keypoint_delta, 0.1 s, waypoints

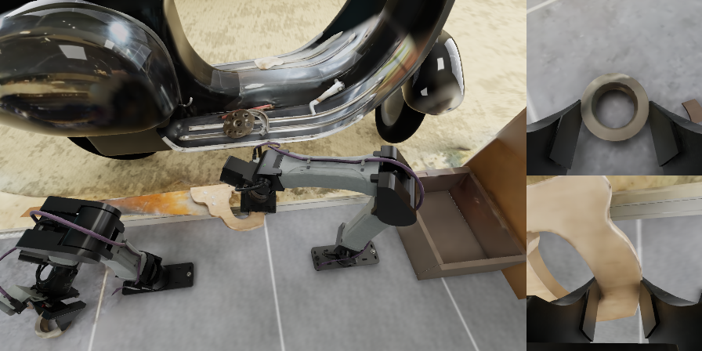R -21 693 334, -11 95 30, 99 11 2, 45. L -559 775 58, -38 39 -84, -91 1 42, 76. Camera 1023, 0 83 55, 100 0 0

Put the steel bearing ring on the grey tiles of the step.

R446520496539497520450488518 L505500498523496486482497508
